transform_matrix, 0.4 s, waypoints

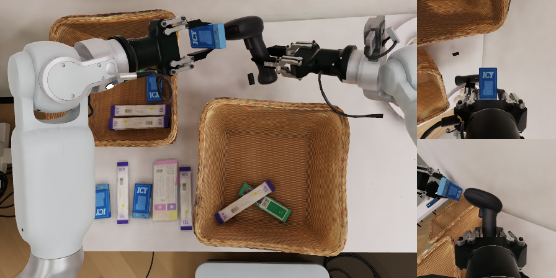R 721 10 181, 29 87 -40, 71 -48 -52, 35. L 714 108 298, 43 -68 -59, 85 9 52, 43. Camera 433 45 905, 15 10 -98, 0 -99 -10
right matrix: 0.642 0.708 0.292 0.721 0.135 -0.480 0.867 0.010 0.754 -0.517 -0.404 0.181; gripper: 0.035
left matrix: 0.301 0.849 0.435 0.714 0.726 0.092 -0.682 0.108 -0.619 0.521 -0.588 0.298; gripper: 0.043

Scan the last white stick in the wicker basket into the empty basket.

right matrix: 0.642 0.709 0.291 0.721 0.135 -0.478 0.868 0.010 0.755 -0.518 -0.403 0.180; gripper: 0.000
left matrix: 0.158 0.904 0.397 0.697 0.900 0.034 -0.434 0.227 -0.406 0.426 -0.809 0.240; gripper: 0.039
